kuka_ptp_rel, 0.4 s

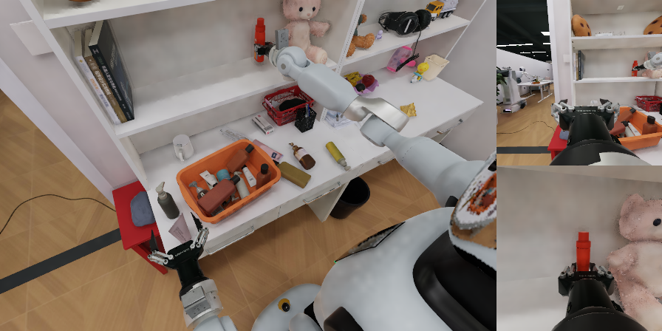R joints 5 66 -18 48 59 -23 27, 922 -354 424, 95 -23 -21, -23 -97 0, 39. L joints 113 -79 -52 -144 -22 15 7, 408 274 332, 99 -9 -6, -9 -100 -1, 102. Camera 86 246 895, 51 -33 -79, -55 -84 0

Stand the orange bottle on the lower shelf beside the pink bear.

R: PTP_REL {A1 -0.58, A2 0.11, A3 -0.22, A4 -0.38, A5 -0.11, A6 0.87, A7 -0.19}
R: GRIP(0.0)
